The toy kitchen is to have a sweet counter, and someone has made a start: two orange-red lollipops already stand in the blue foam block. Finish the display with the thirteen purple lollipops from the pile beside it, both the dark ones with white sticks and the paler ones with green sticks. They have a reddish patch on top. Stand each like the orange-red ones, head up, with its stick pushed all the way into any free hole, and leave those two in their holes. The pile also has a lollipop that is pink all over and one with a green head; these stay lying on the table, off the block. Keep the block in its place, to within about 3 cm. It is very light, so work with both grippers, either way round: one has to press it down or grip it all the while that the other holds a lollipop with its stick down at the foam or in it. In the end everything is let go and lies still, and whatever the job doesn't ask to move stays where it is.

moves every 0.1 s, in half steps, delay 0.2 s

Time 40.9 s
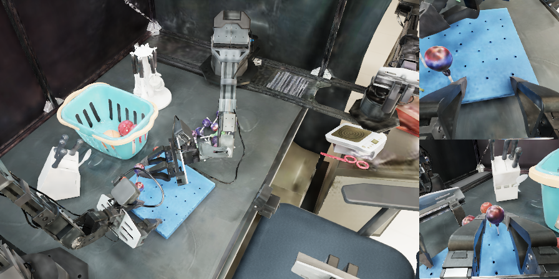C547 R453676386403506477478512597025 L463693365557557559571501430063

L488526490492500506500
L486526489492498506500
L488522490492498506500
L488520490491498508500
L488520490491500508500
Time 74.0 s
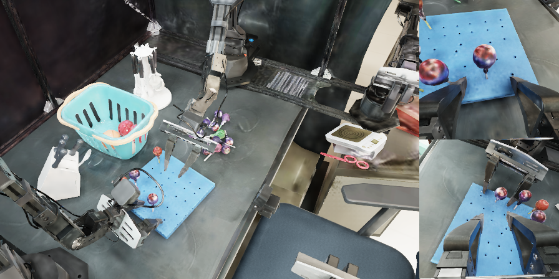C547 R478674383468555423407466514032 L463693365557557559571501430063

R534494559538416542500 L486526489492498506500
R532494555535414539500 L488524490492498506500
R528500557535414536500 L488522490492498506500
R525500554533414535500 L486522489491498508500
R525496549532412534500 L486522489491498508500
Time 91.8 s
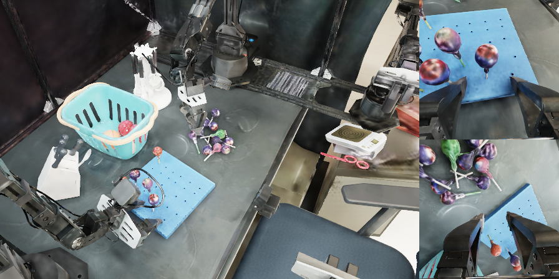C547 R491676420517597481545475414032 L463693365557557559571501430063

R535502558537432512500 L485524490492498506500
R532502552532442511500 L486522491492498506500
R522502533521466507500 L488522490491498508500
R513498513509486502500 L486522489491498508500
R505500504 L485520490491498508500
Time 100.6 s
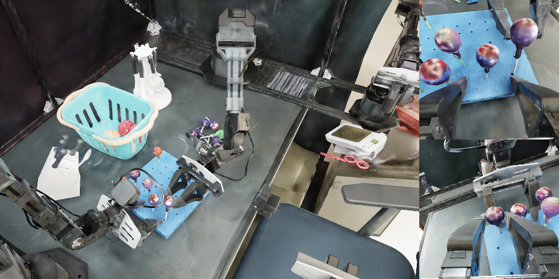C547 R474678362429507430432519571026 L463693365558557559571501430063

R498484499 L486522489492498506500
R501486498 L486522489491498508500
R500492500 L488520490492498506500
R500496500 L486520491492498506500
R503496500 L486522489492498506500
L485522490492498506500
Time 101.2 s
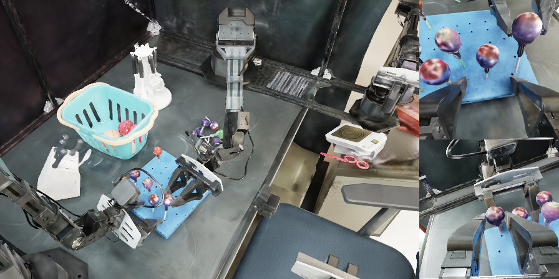C547 R474676362429506430432520571026 L463693365557557559571501430063

L486524491492498506500
R502502504 L486524489492498506500
R501504508501502498490 L485524490492498506500
R500512510 L485524490491498508500
R502518507 L485522490491498508500
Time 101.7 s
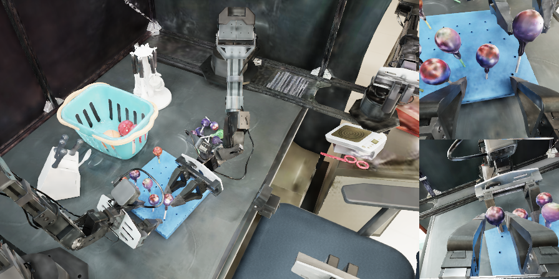C547 R474675362428506430433521571026 L463693365558556559571501430063

R499520504 L485522490491498508500
R502524504 L485520490491498508500
R499528504 L485522490491498508500
R502530504 L485524490492498506500
R504528508505500497490 L485526490492498506500
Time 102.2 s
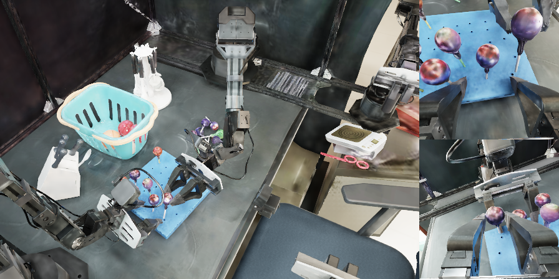C547 R474675362428505431433522571026 L463693365557557559571501430063

R506526508507498498490 L485526490492498506500
R504528508508500496490 L486524489491498508500
R502524504508500496490 L486522489491498508500
R498522499513502490490 L486520491491498508500
R495520493519502487490 L488520490491500508500
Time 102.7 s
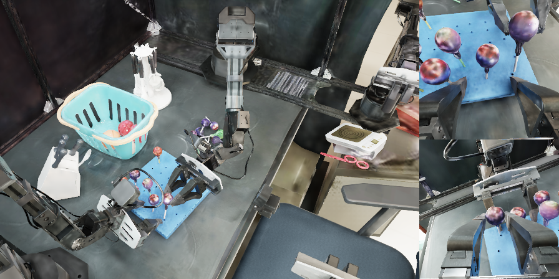C547 R474677362428507431434522572026 L463693365558556559571501430063

R489516485525500482490 L486522489491498508500
R488518483530496476490 L485524490492498506500
R487526484530498473490 L486524489492498506500
R486528486526500475490 L488524490492498506500
R492528494517502483490 L486524489491498508500
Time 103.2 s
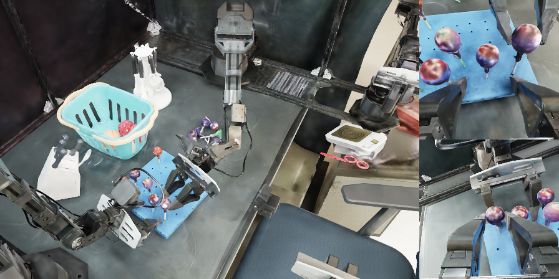C547 R472678359431528434435516575026 L463693365558557559571501430063

R494528501509502489490 L485524490491498508500
R497528503505500494490 L488522490492498506500
R499524504 L486522491492498506500
R499526504 L486522489491498508500
R498528506 L486520491492498506500
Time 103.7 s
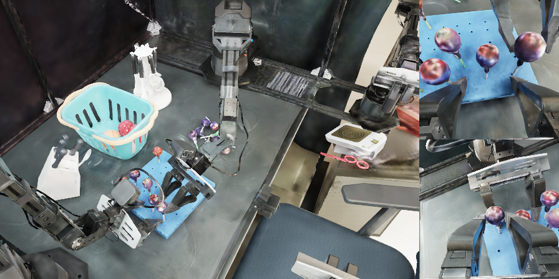C547 R471678358432536436437516576026 L463693365558557559571501430063

R499526504 L488522490492500506500
R499526504 L486522489492498506500
R499506504506496499490 L488524490492498506500
R502482504504490498490 L485524490491498508500
R501490511498496509490 L485524490491498508500
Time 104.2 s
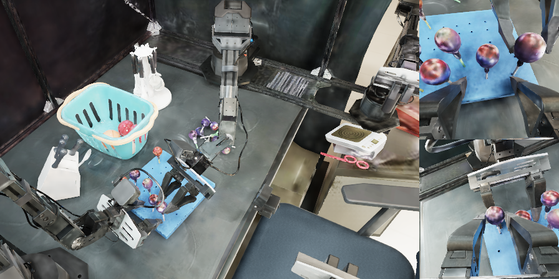C547 R471678358433537436436516576026 L463693365558556559571501430063

R496500520490506518490 L486522491492498506500
R502504520483508527490 L485522490491498508500
R516512516482504529490 L485522490491498508500
R535516508479496529490 L485522490491498508500
R545512506477490528490 L485522490492498506500
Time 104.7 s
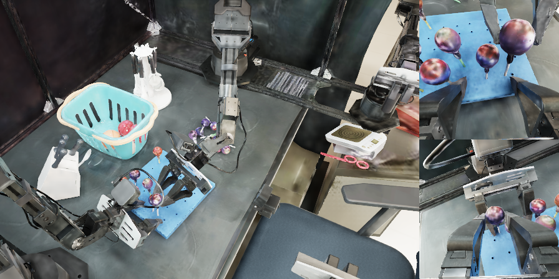C547 R468675361427522435438518576026 L463693365558557559571501430063

R533518504486490520490 L485524490492498506500
R522520502497494510490 L486524491492498506500
R512524502505496504490 L486524491492498506500
R507526504 L486522489491498508500
R510526503 L485522490491498508500
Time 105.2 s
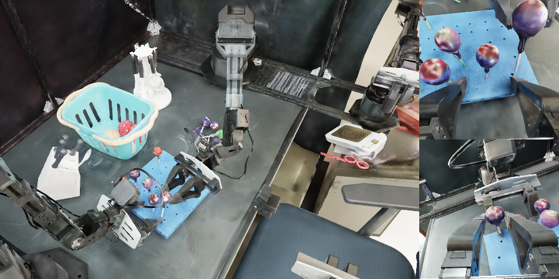C547 R473673362428505431433519572026 L463693365558556559571501430063

R507526504 L485520490491498508500
R509518502 L486522491492498506500
R506512502 L485522490492498506500
R506508499 L485524490492498506500
R503502500 L486524489491498508500
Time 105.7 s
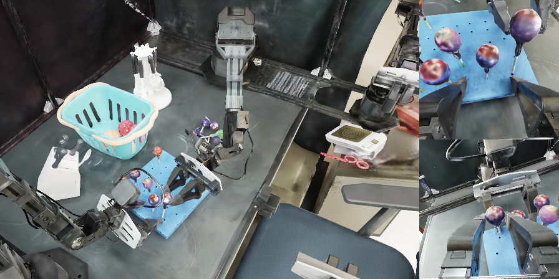C547 R474676362428506431432518572026 L463693365558557559571501430063

L486524491492498506500
R500496500 L485524490491498508500
L486522491492498506500
R500504500 L485522490491498508500
R498506499 L486520491492498506500
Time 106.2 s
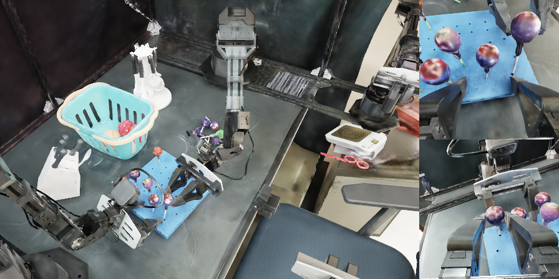C547 R474677362428506430432517571026 L463693365558556559571501430063

R498508499 L486520491492498506500
R498512499 L486522489491498508500
R498506499 L486520491492498506500
R498504499 L486522489492498506500
R499502502500502497490 L486522491492498506500
R500496503 L486524489491498508500
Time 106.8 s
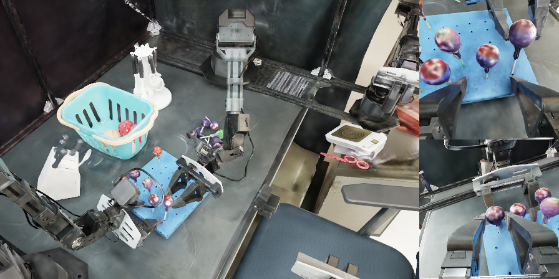C547 R474679362429507430432517571026 L463693365558557559571501430063

R499498502 L486524491492498506500
R500500500501502496490 L485524490492498506500
R495502496509502489490 L486522489492498506500
R490500490514504483490 L485522490491498508500
R484500484519502477490 L485522490491498508500
R481502482523500469490 L486522489491498508500
R480506483523500469490 L486522489491498508500
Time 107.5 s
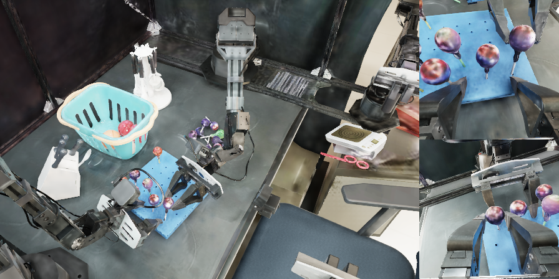C547 R474680361429518432434515574026 L463693365558557559571501430063

R480506483518500471490 L486522491492498506500
R486500489508502481490 L485524490492498506500
R489500494502502488490 L486524489492498506500
R491500498499502494490 L486522491492498506500
R494498498 L485522490491498508500
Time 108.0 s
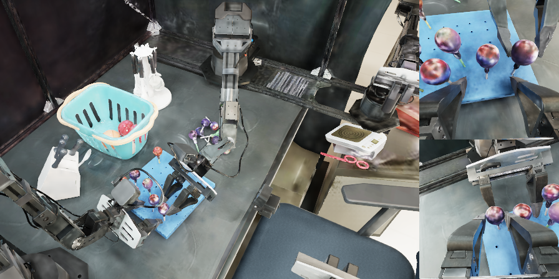C547 R471682359433537436436514575026 L463693365558556559571501430063

R494500498 L485524490491498508500
R494500498 L485522490491498508500
R494496498 L485522490491498508500
R494500498 L485524490491498508500
R497500497 L485524490492498506500
